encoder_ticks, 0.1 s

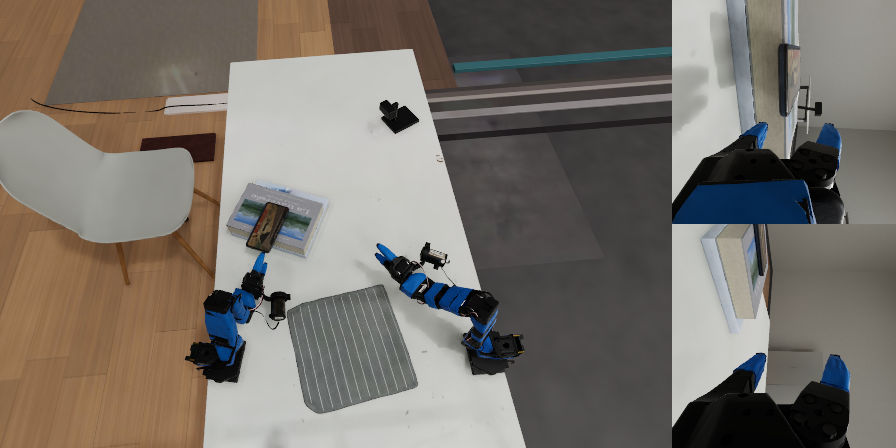R joints 47 15 37 -50 3, 226 -70 132, 69 72 -4, 2 4 100, 49. L joints -80 21 73 -84 1, 235 232 75, 94 -30 -17, 15 -8 99, 48. Camera -158 31 997, 48 0 -88, -3 -100 -2
2577,2216,2472,1483,2086,49,1135,2286,2876,1090,2057,48

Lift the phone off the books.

2599,2251,2444,1464,2082,48,1106,2330,2846,1063,2065,48
